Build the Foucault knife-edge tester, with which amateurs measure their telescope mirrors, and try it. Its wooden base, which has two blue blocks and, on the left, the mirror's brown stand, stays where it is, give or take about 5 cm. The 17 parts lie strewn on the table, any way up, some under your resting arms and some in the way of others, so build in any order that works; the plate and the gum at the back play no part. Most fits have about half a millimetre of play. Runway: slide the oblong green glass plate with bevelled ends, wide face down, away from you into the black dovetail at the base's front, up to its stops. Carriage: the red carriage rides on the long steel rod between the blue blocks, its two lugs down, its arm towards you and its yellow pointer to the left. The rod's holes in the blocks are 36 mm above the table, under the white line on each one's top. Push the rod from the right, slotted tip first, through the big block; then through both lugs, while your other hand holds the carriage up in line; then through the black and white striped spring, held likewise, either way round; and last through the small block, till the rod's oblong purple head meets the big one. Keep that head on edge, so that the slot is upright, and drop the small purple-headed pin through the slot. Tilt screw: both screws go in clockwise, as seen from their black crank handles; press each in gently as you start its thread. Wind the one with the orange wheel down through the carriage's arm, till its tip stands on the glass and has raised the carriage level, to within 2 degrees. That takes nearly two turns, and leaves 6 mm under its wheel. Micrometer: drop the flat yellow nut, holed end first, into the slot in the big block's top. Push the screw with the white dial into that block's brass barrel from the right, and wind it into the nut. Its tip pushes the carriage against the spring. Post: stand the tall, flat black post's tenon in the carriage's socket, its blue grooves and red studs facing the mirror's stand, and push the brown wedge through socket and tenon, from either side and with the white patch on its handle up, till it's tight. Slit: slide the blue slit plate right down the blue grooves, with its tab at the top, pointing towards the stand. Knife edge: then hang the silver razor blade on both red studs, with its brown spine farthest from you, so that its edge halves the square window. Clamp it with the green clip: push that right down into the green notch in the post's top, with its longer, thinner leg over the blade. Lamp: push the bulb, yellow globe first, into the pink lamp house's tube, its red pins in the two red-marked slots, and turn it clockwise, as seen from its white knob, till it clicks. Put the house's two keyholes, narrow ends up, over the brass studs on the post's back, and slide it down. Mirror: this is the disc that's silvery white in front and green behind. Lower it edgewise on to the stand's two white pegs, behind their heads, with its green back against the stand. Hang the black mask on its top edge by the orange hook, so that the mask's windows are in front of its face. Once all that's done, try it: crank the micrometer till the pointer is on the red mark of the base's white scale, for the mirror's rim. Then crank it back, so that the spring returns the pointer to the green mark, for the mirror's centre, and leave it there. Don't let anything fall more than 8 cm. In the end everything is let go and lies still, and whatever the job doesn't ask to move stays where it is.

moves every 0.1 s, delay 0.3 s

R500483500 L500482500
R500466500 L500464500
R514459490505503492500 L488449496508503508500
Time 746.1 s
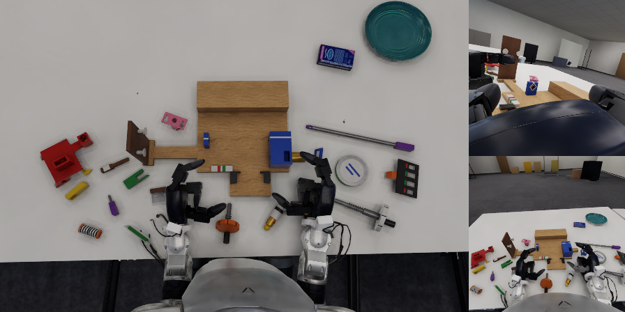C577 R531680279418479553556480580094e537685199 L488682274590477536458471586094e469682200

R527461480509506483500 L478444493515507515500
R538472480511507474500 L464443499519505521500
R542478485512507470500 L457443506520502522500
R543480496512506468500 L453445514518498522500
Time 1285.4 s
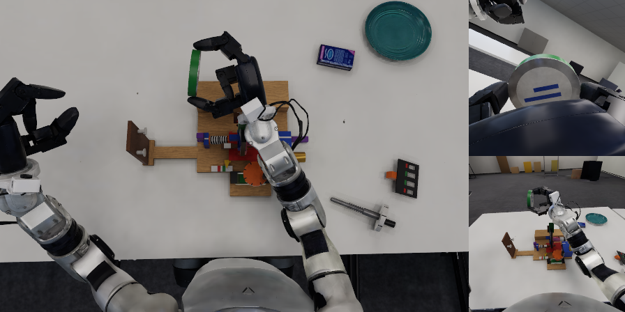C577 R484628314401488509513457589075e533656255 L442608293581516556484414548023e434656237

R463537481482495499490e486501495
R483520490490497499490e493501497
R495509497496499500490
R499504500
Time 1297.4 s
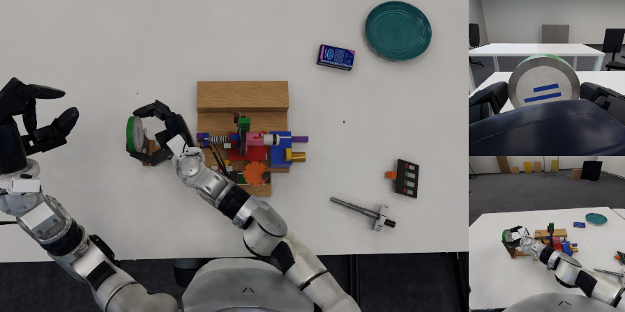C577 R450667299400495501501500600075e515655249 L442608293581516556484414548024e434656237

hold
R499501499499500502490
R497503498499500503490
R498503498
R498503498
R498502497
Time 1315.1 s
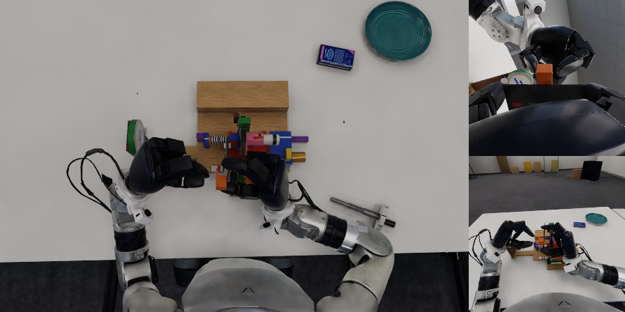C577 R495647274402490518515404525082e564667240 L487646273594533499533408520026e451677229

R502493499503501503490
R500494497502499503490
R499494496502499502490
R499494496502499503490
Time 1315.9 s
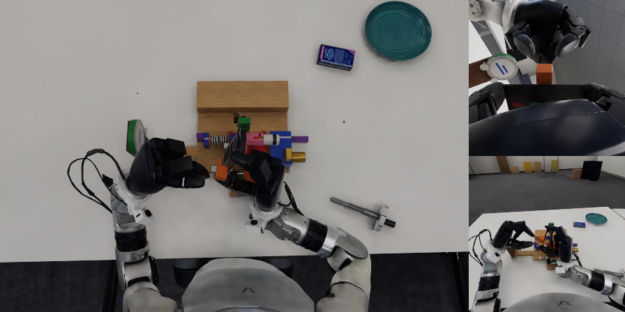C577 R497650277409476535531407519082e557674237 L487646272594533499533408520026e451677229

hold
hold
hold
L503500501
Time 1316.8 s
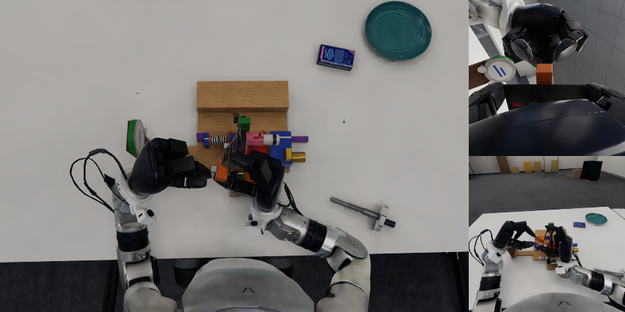C577 R497649277409475534533407519082e557675237 L488646273594533499532407520026e452677229

L506500501
L507500501501501500500
L507500501
L507501501
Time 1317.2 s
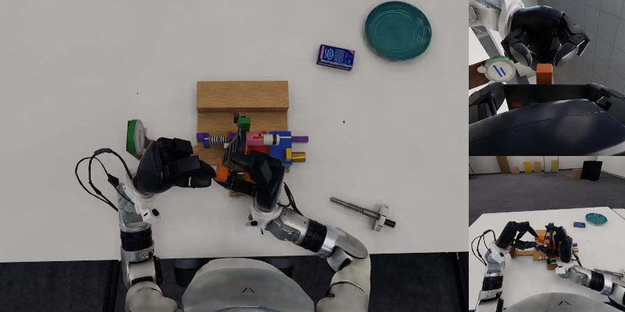C577 R497649277409475534533407519082e557675237 L490647273594533499532408520026e453678229

L507502501
L506502501
L506502501
L507502501
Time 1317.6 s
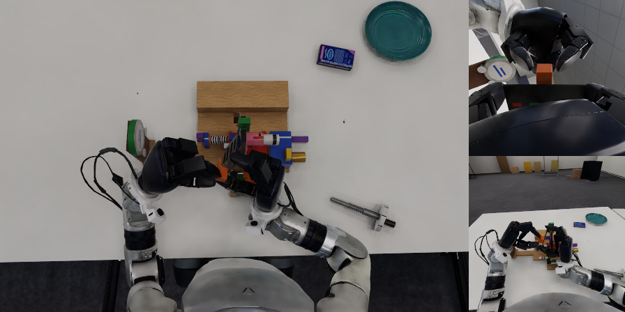C577 R497649277409475534533407519082e557675237 L492647273594533499532407519026e454678229

L506501501
L504501500
hold
hold
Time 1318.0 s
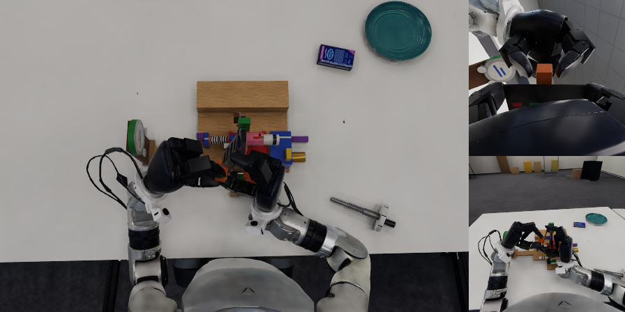C577 R497649277409475534533407519082e557675237 L494648273594533499532407519026e456679229

hold
L501499500500500500472
L500499500500500500472
L500499500500500500483
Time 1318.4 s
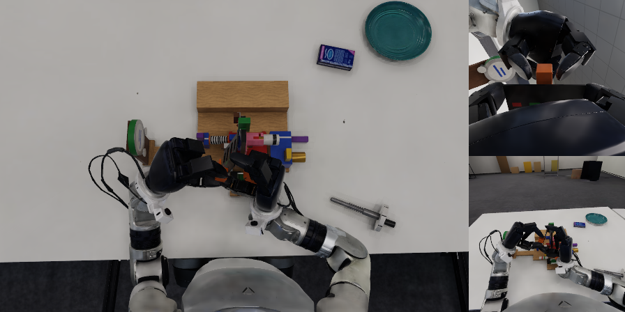C577 R497649277409475534533407519082e557675237 L495648273594533499533407519026e456679229

L500499500500500499490
L500499500500500499490
L500499500500500499490
hold
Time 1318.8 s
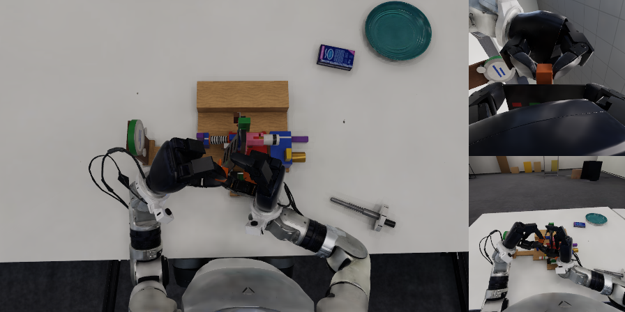C577 R497649277409474534533407519082e557675237 L495648273594533499533408519015e456679229

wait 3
R499500500499500499516
R500500500499500499516
R500500500500500500511
R500500500500500500507
R500501500500500500506
R500501501500500500505
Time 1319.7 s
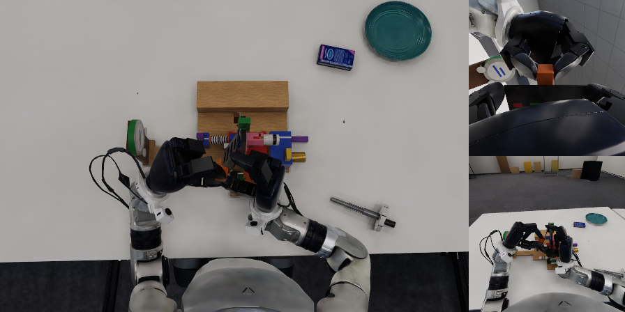C577 R497649277409475534533407519085e557675237 L495648273595532499532407519015e457679229

R500500501500500500505
R500500501500500500505
hold
hold
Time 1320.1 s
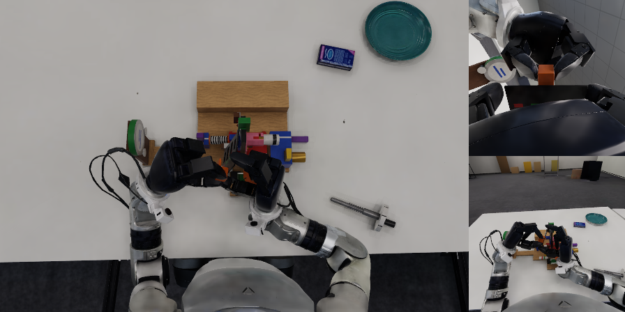C577 R497649277409475534532407519087e557675237 L495648273595532499532407519015e456679229

hold
R511503497 L481491510488499501490
R522505493 L463482519476497501490
R533491498501502499500 L452479526466494501490
R537475507502503498500e527489488 L452483525462493501490
R544460518501506496500e530480492 L453490525461492501490
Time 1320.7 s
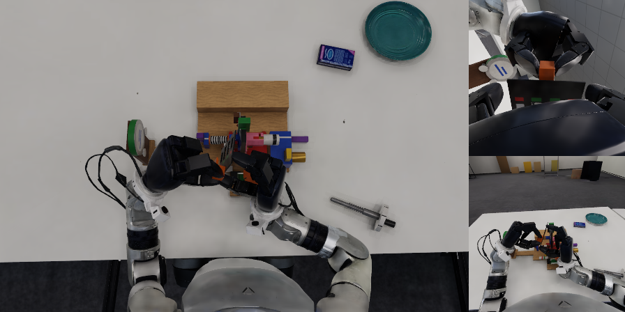C577 R499650276409476534531407519087e559674237 L492647275594534497534410526015e454677230

R550453525501509495500 L455494523461491500490
R556452526499510494500 L456500523461488498490
R558454524496511495500 L457504522461487497490
R562457520494510496500 L458508521463484494490
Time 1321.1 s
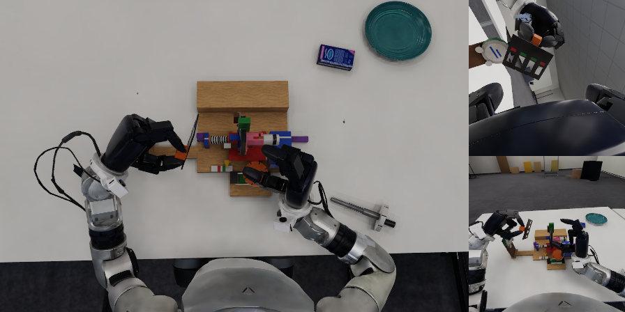C577 R510645279410481538527405517087e568670233 L478642283593536489535428560015e442669232

R564457517493510498500 L459511521464482492490
R567460513491509500500 L463514519468482491490
R570461510489509502500 L465514517471482491490
R573465504487506505500 L471513512480486493490
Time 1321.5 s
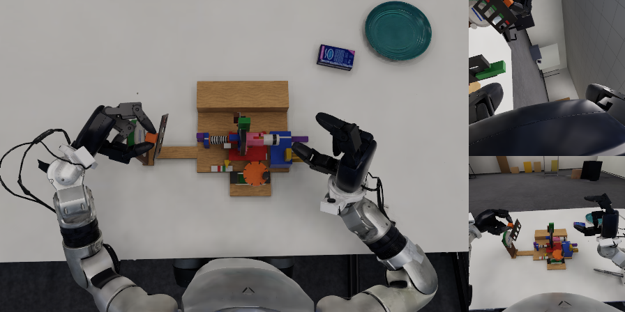C577 R534630289415495553519404521087e580655227 L463644291595528487522468592015e435660234

R574467499486504507500 L476511508488490496490
R568473493488501510500 L484506504495494498490
R561478488491499511500 L489500502499496500490
R537483490497499508500 L493496501
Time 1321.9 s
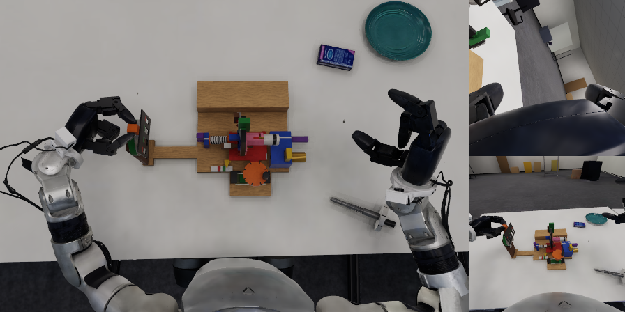C577 R558621292421506560521409536087e585642219 L453650297598517495505499600015e433656235

R518484493502500504500 L493496501
R505488496503500501500 L493496501
R505490497503501500500 L493496501
R504491498503502500500 L495496501
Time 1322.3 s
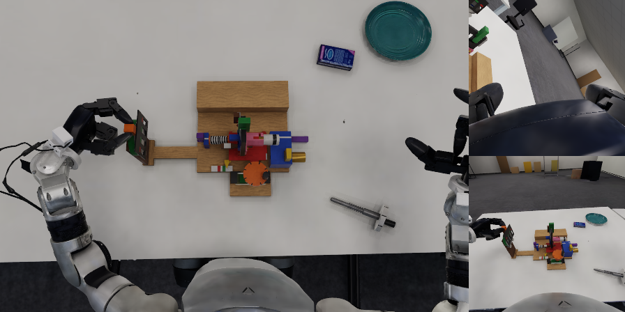C577 R575618289420506559529417548087e586636213 L452651297599515497503502600015e433656235

R504491498503502500500 L498497501
R503494498 L499498500
R502496499
R501498500
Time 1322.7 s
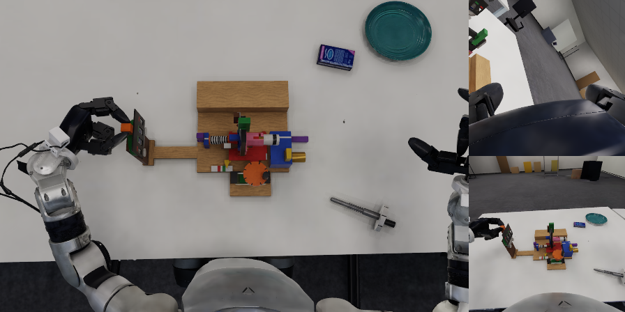C577 R576616289419505559530417547087e586636213 L450651298599515499501502600015e433655235

hold
hold
hold
L499502501500500501490
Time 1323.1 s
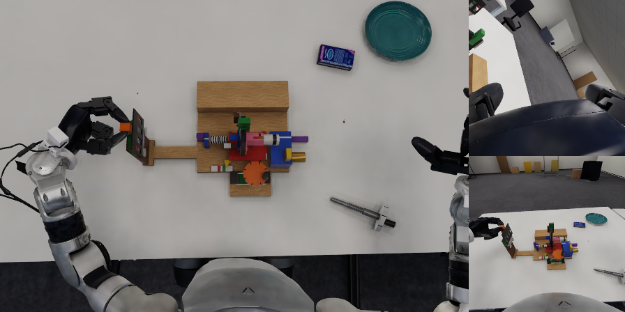C577 R576615289420504560530416545087e586635213 L450650298599516499501501600015e433655235

L498503502500501502490
L498503502
L499503501
L499502500
hold
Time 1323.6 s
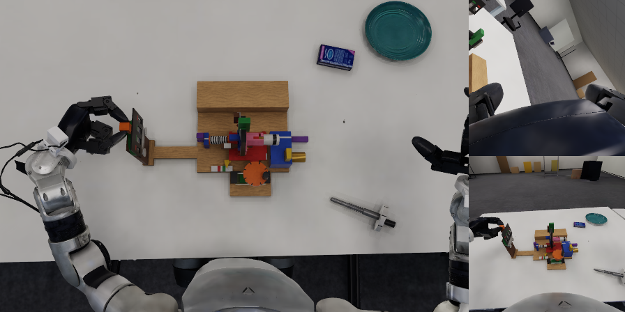C577 R576615289420504560530416545087e586635213 L450651298599517499501501600015e433655236

L500503500
L500504500
L500505500
L500506500
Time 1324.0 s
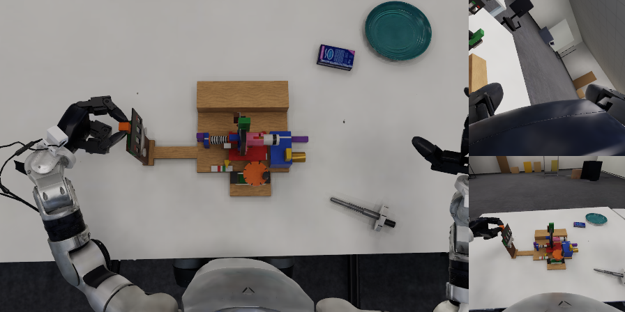C577 R576615289420503560530416545087e586635213 L449651298598517498501501600015e433655236

L500508500
L500508500
L500508500
L500507500
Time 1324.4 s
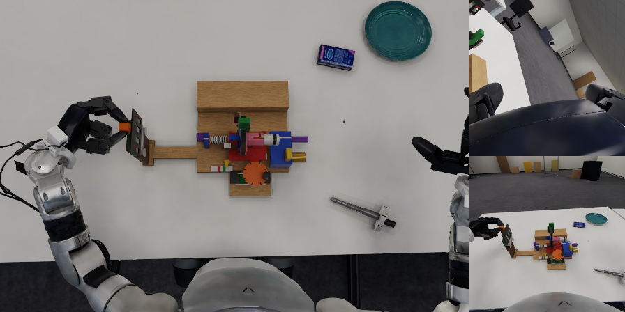C577 R576615289420503560530416545088e586635213 L449651298598518498502500600015e433655236

L500508500
L500508500
L500508500
L500507501
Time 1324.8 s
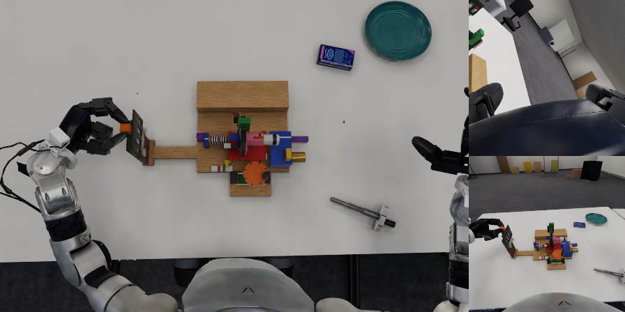C577 R576615289420503560530416545088e586635213 L449653298598518498502500600015e433656236

L500507501
L500508500
L500506500
L500505500
